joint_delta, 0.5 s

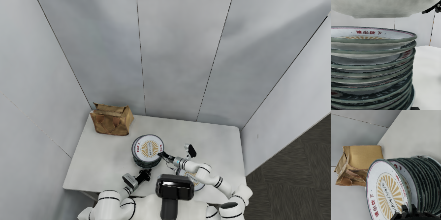R joints 27 105 -126 -112 -145 -50 272, 340 74 207, 41 72 -56, -27 -49 -83, 8. L joints 13 -108 134 54 -1 42 -14, 290 136 35, 76 -55 -34, -59 -81 1, 0. Camera -94 24 1387, 54 3 -84, 8 -100 2

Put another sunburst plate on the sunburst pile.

R291334535333590544423492 L511498502505501500507500
